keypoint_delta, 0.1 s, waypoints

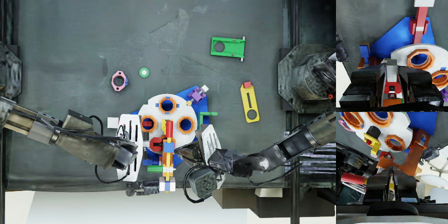R 64 710 -77, -77 64 1, 29 37 -88, 0. L -21 745 -60, 27 96 1, 3 -2 100, 13. Camera 852, 6 100 3, 100 -6 0

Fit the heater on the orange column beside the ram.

R501499499499500500499500500 L508494500496500487496500513
